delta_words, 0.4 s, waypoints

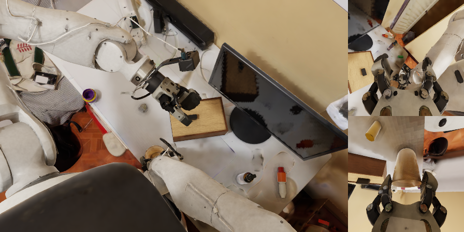R -61 951 117, -16 94 30, -89 0 -46, 80. L 48 684 201, 77 29 -56, -24 -68 -69, 83. Camera 1041, 0 96 27, 100 0 0

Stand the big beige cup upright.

R down 8 tipaway 0 close 41 L right 0 tipaway 0 open 1
